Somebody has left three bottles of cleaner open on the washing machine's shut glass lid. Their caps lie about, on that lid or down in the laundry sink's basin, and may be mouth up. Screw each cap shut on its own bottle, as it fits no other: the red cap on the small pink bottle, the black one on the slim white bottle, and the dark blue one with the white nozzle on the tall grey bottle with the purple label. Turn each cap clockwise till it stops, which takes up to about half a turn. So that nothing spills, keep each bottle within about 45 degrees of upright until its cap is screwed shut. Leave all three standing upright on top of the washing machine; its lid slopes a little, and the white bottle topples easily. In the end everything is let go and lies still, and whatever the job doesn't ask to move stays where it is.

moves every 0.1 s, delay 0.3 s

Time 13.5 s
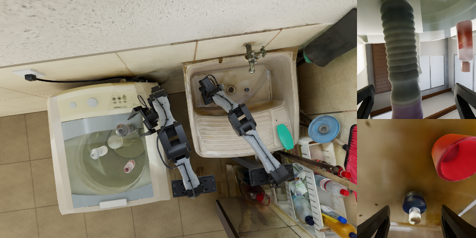C588 R541887298487599510538514409063 L445797245423537448555497417099

R499500502 L482495506504503504500
R499499502 L487490509504503504500
R499500502 L491487510504502505500
R499500502 L493487507503502504500
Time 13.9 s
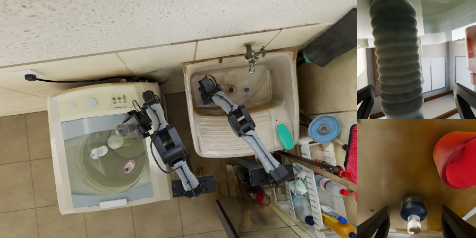C588 R541887299487599510538514409063 L439801242423539450554498416099

R499500502 L494486506503501504500
L494487505503501504500
L495486505503501504500
L495488504503501504500
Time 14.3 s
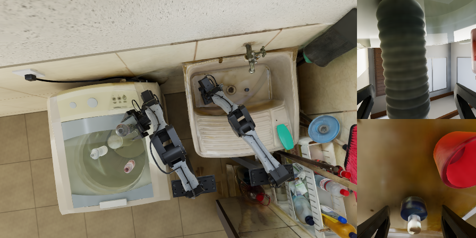C588 R541887299488599510538514409063 L438802243422539451553499415099

L496492502
L498497500
hold
L501502499
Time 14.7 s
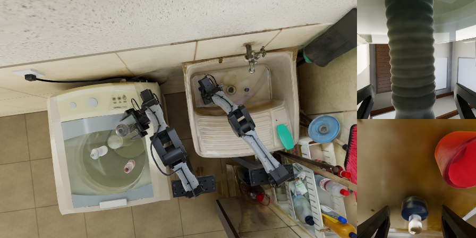C588 R541887299487599510538514409063 L437798245420537453552504415099

L501502500
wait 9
R500500499500500500460 L500501500499500499460
R500500499500500500460 L500501500499499499460
R500500499499500500460 L500501500500500499460
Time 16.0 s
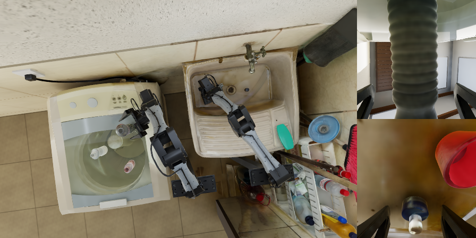C588 R541887299487599510538514409063 L437798245420537453552504415099

R501500499499500500472 L500502501500500500460
R500499499499500500473 L500503501500500500460
R500499500500500500473 L500503501500500500460
L500503501500500500460
